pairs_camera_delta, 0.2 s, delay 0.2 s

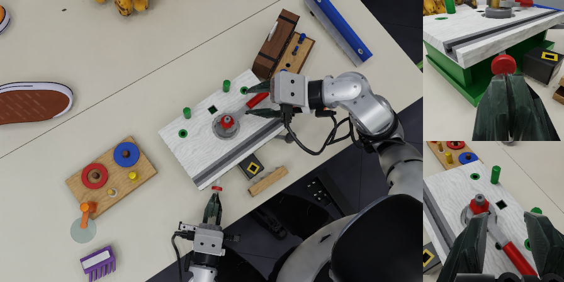R 74 -73 650, -87 4 49, 1 -100 10, 33. L 8 113 709, 16 -93 34, 99 15 -5, 0. Camera 771, 1 -25 -97

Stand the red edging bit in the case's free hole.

R: position x=-17 y=+28 z=+2 rotation rx=-8.6 ry=-2.5 rz=+5.5 grip=+1 | L: position x=+0 y=+0 z=+0
